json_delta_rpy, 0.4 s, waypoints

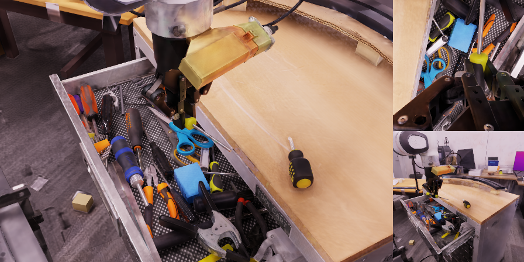R 463 -7 62, 3 0 -100, -98 -21 -3, 20. Camera 189 -477 539, 39 62 -68, 85 -53 0

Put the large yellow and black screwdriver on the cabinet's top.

{"arm": {"position": {"x": 122.9, "y": 41.7, "z": 2.6}, "rotation": {"roll": 0.2, "pitch": 1.7, "yaw": -14.4}, "grip": 0.00}}
